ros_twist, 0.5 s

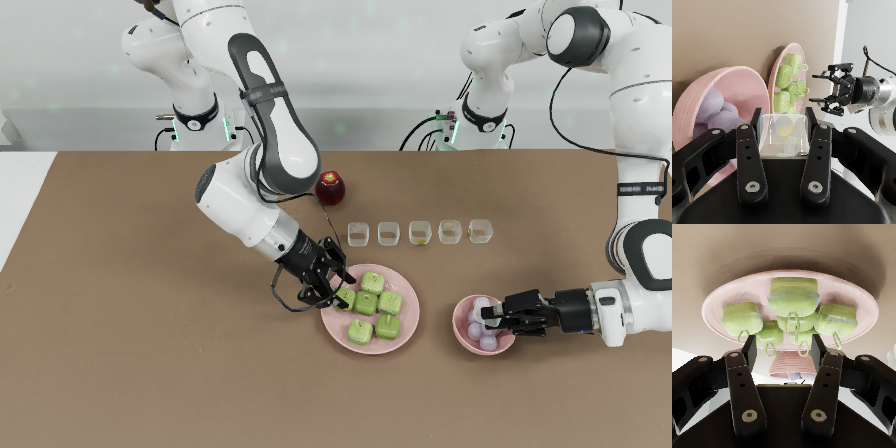R 614 -13 72, 24 69 -68, -95 31 -2, 54. L 687 241 105, -10 -91 -41, -5 -40 91, 44. Camera 1042 -65 880, -59 3 -81, 3 100 2

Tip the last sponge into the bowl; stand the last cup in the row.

right_twist: {linear: {x: -0.013, y: -0.042, z: 0.060}, angular: {x: 0.00, y: -0.01, z: 0.00}}
right_gripper: {position: 0.054}
left_twist: {linear: {x: -0.010, y: 0.004, z: -0.001}, angular: {x: 0.12, y: 1.18, z: 0.51}}
left_gripper: {position: 0.020}
